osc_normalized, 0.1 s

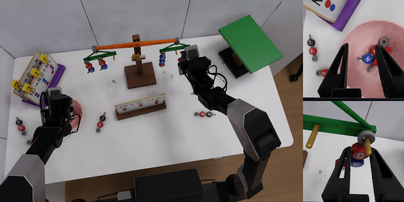R 510 -191 174, 92 -1 -38, 5 -99 15, 24. L 380 338 131, 62 36 -70, 13 -93 -35, 39. Camera 84 16 944, 32 -5 -95, -15 -99 0

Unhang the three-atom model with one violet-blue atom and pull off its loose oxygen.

[-0.030, -0.001, 0.005, 0.003, 0.000, -0.003, 1.00, 0.000, 0.000, 0.000, 0.000, 0.000, 0.000, 0.18]
